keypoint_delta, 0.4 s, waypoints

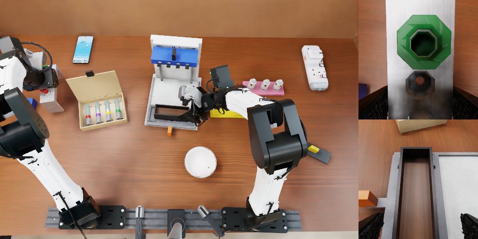R 10 808 410, -79 60 10, 12 0 99, 67. L -481 792 504, -5 94 34, 99 -1 15, 50. Camera 886, 0 91 41, 100 0 0

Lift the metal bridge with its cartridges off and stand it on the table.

R496496499497495492494496501 L492513495456502492541501503
